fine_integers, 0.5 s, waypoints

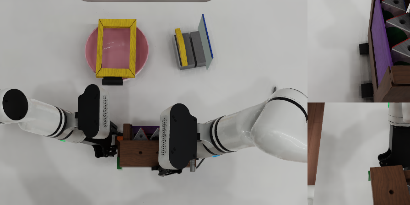R 285 -5 137, -1 49 -87, 100 0 -1, 52. L 329 89 27, -1 -50 -87, -100 1 1, 24. Camera 165 5 950, 27 0 -96, 0 -100 0
28518,-495,13749,-19348,-19255,-4990,5200,32902,8895,2669,19226,-19294,5049,2398

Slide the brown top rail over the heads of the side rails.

29164,-385,13679,-19326,-19334,-4853,1052,32795,8904,2663,19179,-19311,5003,0
